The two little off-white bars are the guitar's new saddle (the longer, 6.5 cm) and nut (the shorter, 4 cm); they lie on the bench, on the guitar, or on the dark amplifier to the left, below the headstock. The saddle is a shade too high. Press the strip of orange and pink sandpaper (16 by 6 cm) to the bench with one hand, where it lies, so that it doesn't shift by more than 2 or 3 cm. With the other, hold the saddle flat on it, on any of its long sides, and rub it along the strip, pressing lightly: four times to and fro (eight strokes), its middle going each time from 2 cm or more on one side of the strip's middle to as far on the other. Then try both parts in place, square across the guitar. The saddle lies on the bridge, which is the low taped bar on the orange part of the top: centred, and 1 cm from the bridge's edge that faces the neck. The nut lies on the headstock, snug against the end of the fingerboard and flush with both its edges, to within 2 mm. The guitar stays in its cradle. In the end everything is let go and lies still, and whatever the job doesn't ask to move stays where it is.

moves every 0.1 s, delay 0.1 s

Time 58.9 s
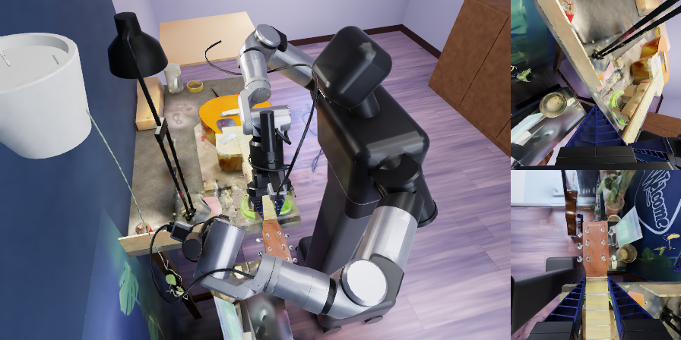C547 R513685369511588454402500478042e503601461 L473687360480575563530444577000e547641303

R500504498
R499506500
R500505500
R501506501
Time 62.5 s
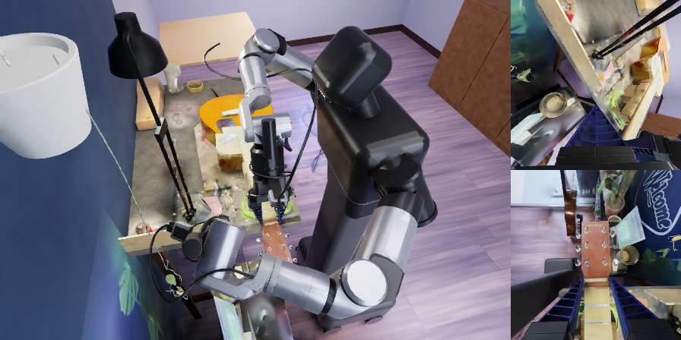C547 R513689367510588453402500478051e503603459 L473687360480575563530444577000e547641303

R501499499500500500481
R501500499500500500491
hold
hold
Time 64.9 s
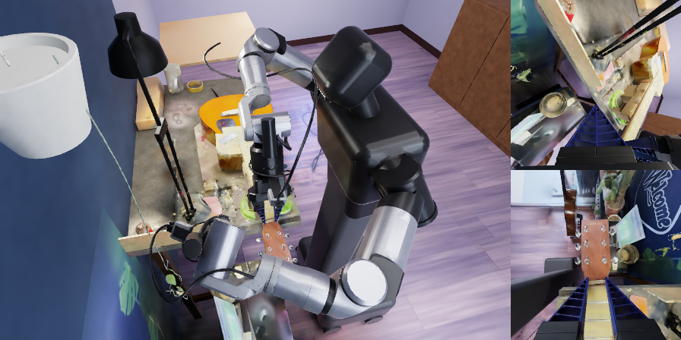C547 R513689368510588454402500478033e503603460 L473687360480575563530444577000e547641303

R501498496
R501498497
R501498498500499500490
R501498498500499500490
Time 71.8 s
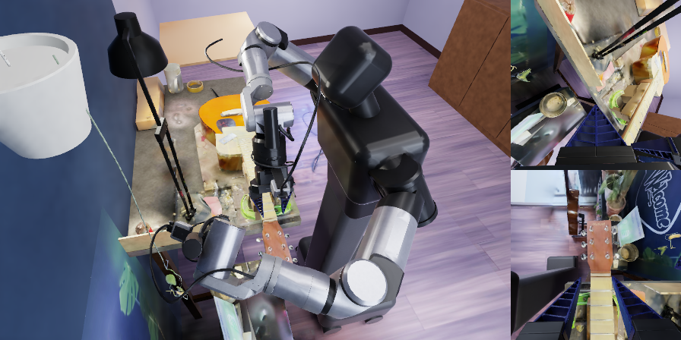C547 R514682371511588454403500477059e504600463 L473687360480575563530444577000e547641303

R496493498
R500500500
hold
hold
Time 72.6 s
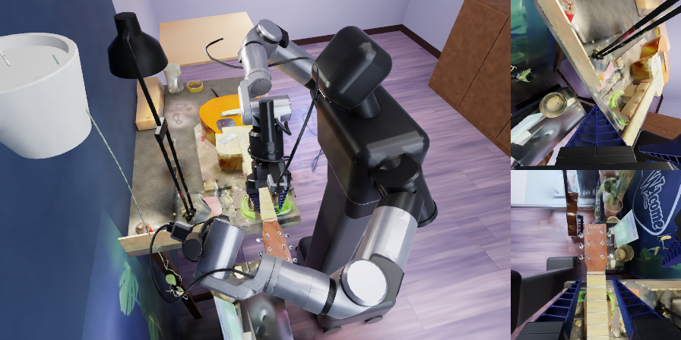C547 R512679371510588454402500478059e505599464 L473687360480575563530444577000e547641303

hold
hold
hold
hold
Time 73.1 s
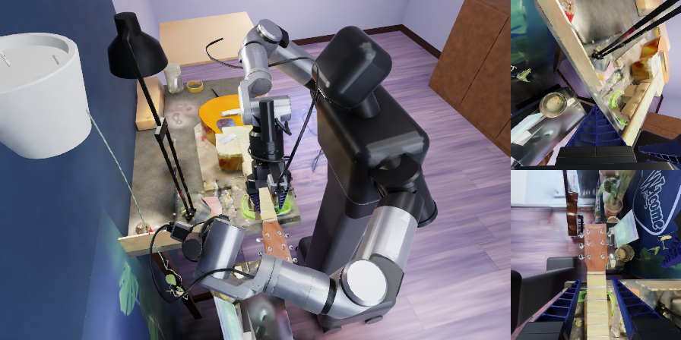C547 R512679371510588454402500478059e505599464 L473687360480575563530444577000e547641303

done
